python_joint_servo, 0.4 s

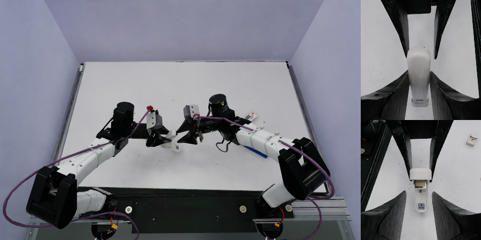R joints 33 88 52 8 -59 -23, 240 21 165, -10 96 -25, 100 10 -2, 41. L joints -21 73 39 3 59 27, 239 61 161, 9 -96 -27, -100 -9 -1, 28. Camera -157 10 951, 51 1 -86, -1 -100 -1
right.servo_j([0.581, 1.537, 0.904, 0.143, -1.025, -0.409])
right.gripper.move(0.041)
left.servo_j([-0.375, 1.274, 0.685, 0.054, 1.030, 0.477])
left.gripper.move(0.028)

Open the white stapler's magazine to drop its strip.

right.servo_j([0.590, 1.542, 0.930, 0.122, -1.016, -0.409])
right.gripper.move(0.040)
left.servo_j([-0.370, 1.273, 0.686, 0.011, 1.027, 0.477])
left.gripper.move(0.000)
